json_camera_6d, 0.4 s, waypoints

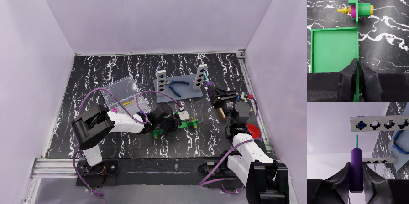R 270 -62 877, -22 -82 53, 2 54 84, 22. L 118 132 962, 77 13 62, 26 83 -50, 3. Camera 939, -2 -51 -86
{"right": {"position": [0.270, -0.062, 0.877], "rotation": [0.976, -0.194, 0.100, 0.021, 0.540, 0.841], "gripper": 0.022}, "left": {"position": [0.118, 0.132, 0.962], "rotation": [0.582, -0.544, -0.604, 0.257, 0.828, -0.498], "gripper": 0.003}}

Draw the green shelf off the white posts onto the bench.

{"right": {"position": [0.270, -0.064, 0.879], "rotation": [0.976, -0.196, 0.098, 0.024, 0.540, 0.841], "gripper": 0.000}, "left": {"position": [0.120, 0.135, 0.968], "rotation": [0.577, -0.544, -0.609, 0.254, 0.828, -0.499], "gripper": 0.000}}
